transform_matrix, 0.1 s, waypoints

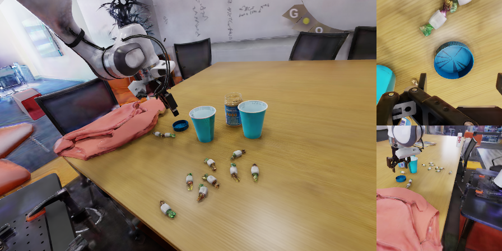R 657 170 89, 22 -5 -97, 27 96 1, 88. Camera 281 -424 415, 52 69 -50, 73 -66 -17
matrix: -0.939 0.267 0.216 0.657 0.261 0.964 -0.054 0.170 -0.223 0.006 -0.975 0.089; gripper: 0.088

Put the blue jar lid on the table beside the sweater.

matrix: -0.941 0.259 0.219 0.657 0.253 0.966 -0.057 0.169 -0.226 0.002 -0.974 0.093
